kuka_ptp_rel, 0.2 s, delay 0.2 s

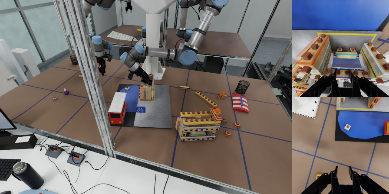R joints 43 -82 121 -92 118 -48, 397 -354 156, -1 0 -100, 97 24 -1, 43. L joints -25 -158 -72 -41 -98 13, 393 85 132, -12 67 -73, -98 -19 -2, 45. Camera 1442 365 842, -75 -23 -62, -29 96 0

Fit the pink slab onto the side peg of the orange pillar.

R: GRIP(43.6)
L: PTP_REL {A1 0.05, A2 0.10, A3 0.06, A4 -0.14, A5 0.00, A6 -0.05}
L: GRIP(4.8)
